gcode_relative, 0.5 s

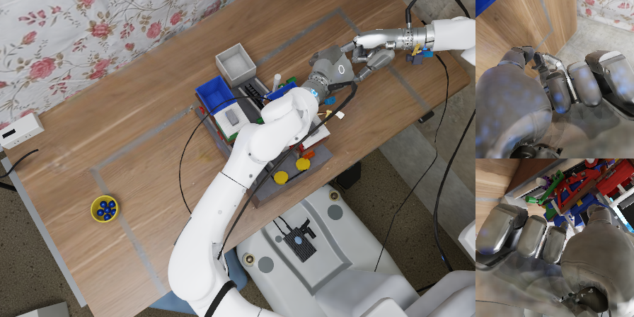R 483 -220 287, -21 78 -59, -98 -12 18, 41, tips -65 -136 237, -61 -186 238, -29 -143 139, -8 -143 134, 11 -149 126. L 500 -157 320, 49 -14 -86, 28 -91 31, 1, tips -56 161 215, -58 171 217, -33 153 124, -12 156 120, 8 161 112. Camera 275 271 1205, 20 -14 -97, -58 -81 0

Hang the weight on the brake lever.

T1 G91 G1 X0.2 Y-0.9 Z-2.6 A-0.7 B0.0 C0.5 S42.9
T2 G91 G1 X-5.9 Y-16.7 Z-17.6 A5.3 B-6.7 C-6.1 S0.0
